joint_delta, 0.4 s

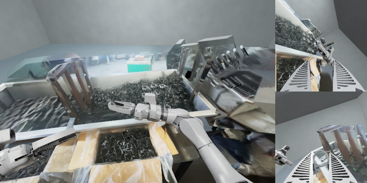R joints -46 -14 -15 -101 31 -27 57, 476 143 378, 19 98 8, 92 -15 -37, 51. L joints 112 35 -55 -119 -82 53 -58, 300 277 394, 60 -79 -11, -35 -39 85, 75. Base. Camera 53 26 776, 81 -1 -59, -1 -100 0

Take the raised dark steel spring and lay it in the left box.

R438562476476516548493459 L418537641624219611651502 B500500500
